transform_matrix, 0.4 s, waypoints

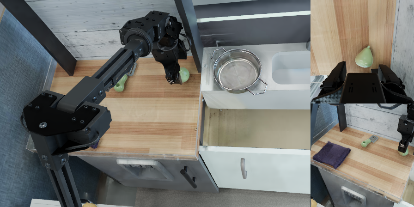R 371 -107 56, 0 -1 -100, 100 -7 0, 56. Camera -2 -274 686, 40 29 -87, 11 -96 -27
matrix: 0.071 0.997 0.001 0.371 0.997 -0.071 -0.008 -0.107 -0.008 0.001 -1.000 0.056; gripper: 0.056

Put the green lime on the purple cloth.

matrix: 0.063 0.998 -0.004 0.370 0.998 -0.063 -0.005 -0.108 -0.005 -0.004 -1.000 0.020
